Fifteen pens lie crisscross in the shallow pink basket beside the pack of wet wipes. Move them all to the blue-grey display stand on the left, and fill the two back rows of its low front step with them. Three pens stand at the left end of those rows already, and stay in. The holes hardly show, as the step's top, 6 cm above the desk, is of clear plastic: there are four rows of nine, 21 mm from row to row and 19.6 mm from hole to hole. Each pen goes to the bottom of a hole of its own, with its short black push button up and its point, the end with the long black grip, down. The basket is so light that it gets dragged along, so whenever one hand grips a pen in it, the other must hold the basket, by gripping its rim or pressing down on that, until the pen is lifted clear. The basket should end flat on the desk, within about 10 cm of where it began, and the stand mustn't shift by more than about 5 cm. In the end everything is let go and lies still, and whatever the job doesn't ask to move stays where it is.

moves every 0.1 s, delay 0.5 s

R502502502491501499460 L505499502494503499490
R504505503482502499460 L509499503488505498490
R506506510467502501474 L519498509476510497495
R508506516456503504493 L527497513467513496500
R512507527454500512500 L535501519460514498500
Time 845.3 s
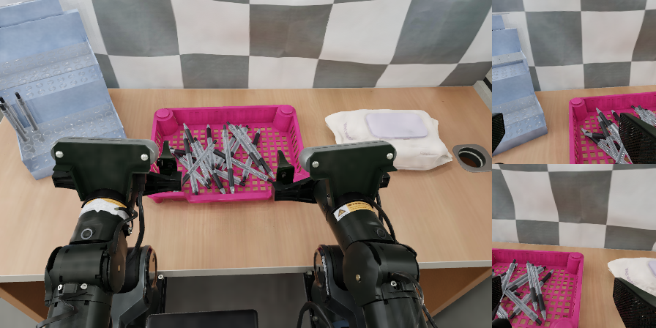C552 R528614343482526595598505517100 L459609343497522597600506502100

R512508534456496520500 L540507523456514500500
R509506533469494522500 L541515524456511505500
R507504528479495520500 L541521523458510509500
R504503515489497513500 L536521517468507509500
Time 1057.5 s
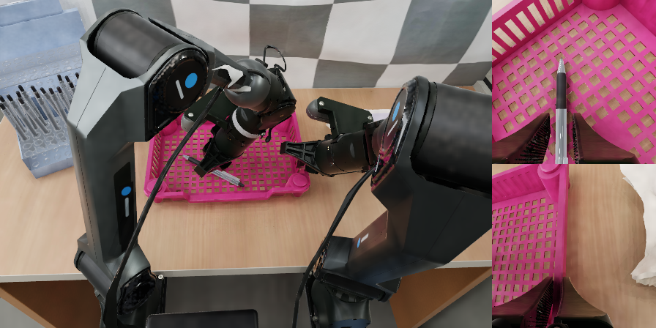C552 R530640358465580549592538504007 L485645361454588513552515584020

R499502497
R499502497
R499503497
R500503497
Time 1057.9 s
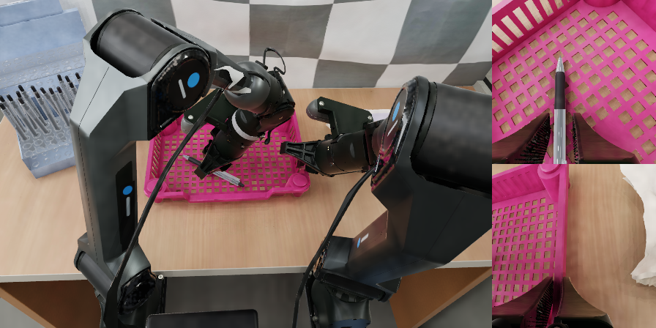C552 R530640358465580549592538504007 L484646361454588513552515584020

R500502497 L500499500500500500487
R499503497 L500499500500500500487
R499503497
R499502497
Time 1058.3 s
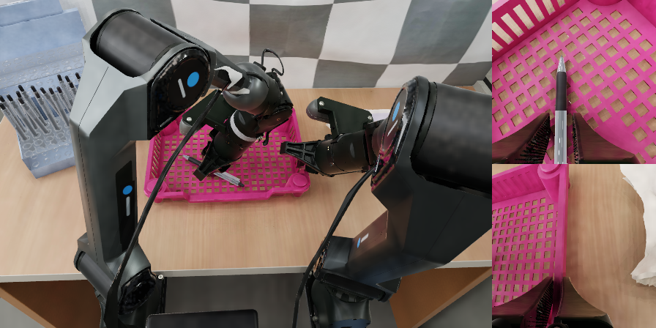C552 R530640358465580549592538504007 L484647361454588513552515584020

R499502497
R499502497
R500503497 L500489499
R499503497 L500477499
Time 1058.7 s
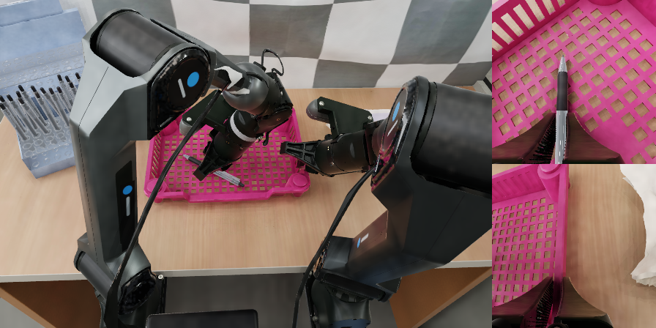C552 R530640358465580549592538504007 L484647361454588513552515584009

R499502497 L500465499500501499500
R499503497 L500457499500502497500
R499503497 L493459505497515501500
R499502497 L484465510493528506500
R500503497 L476474515487540514500
R500503497 L471481519484546519500
R499502497 L469485518481548523500
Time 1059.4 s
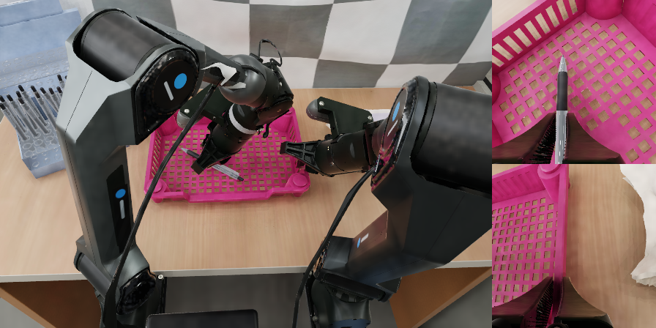C552 R530640358465580549592538504007 L484638361455588514553513584009

R499502497 L468486517479547525500
R499503497 L468485516477546526500
R499502497 L469484516476545527500
R499502497 L469484514474544528500
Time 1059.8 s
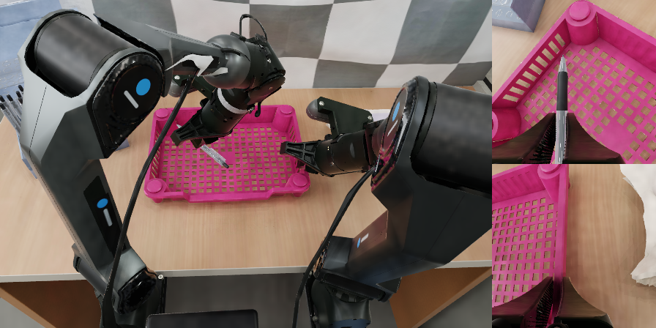C552 R530640358465580549592538504007 L478630365453586522577528557009

R500503497 L469484514474543528500
R499503497 L470483513472541529500
R499502497 L471482513471540530500
R499502497 L472482512470538530500
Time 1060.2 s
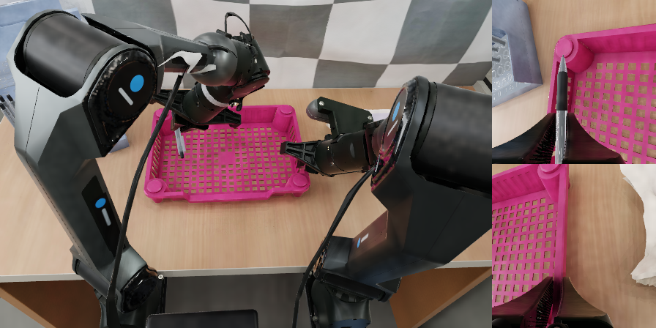C552 R530640358465580549592538504007 L469626371444578528582558502009

R499503497 L472482510469537531500
R499503497 L472481509468535532500
R499502497 L473481509467534532500
R499502497 L473480509466533533500
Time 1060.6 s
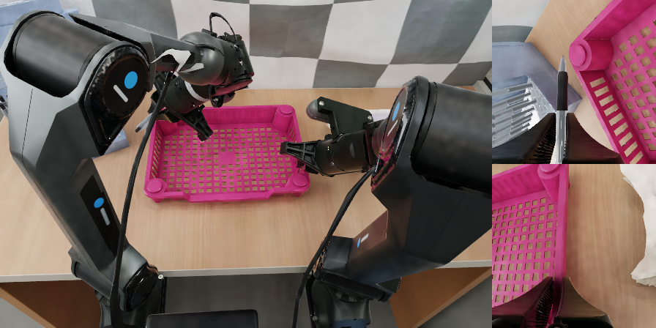C552 R530640358465580549592538504007 L459623375436569534549570449009

R499503497 L474480508466532533500
R499503497 L473484509467527532500
R500502497 L472489511469522531500
R500503497 L474499513479512523500
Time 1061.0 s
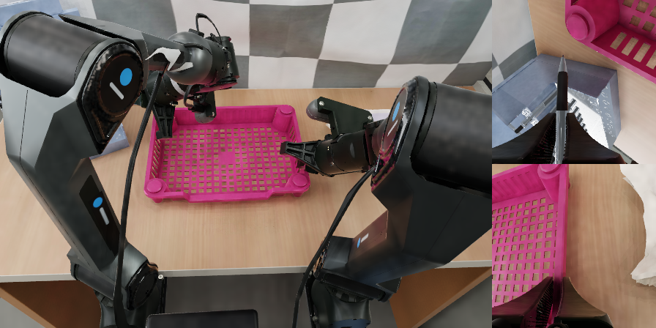C552 R530640358465580549592538504007 L451618379430560539498553415009

R499502497 L476509513488504516500
R499502497 L485510509495500508500
R499503497 L493505505498500504500
R499503497 L498501502
